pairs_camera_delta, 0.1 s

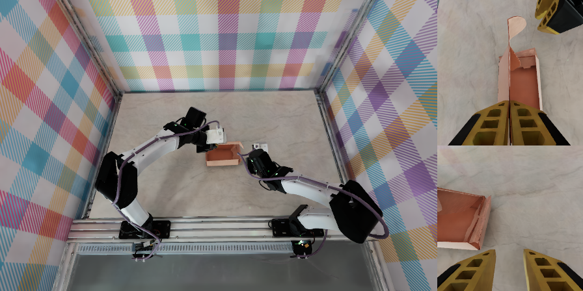R 154 63 980, -15 -26 95, 99 -7 14, 29. L -12 -10 941, 60 18 78, 5 96 -26, 1. Camera 963, -1 -50 -86

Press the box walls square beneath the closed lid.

R: position x=-11 y=+15 z=-21 rotation rx=+7.0 ry=-0.2 rz=+4.8 grip=-11 | L: grip=-1
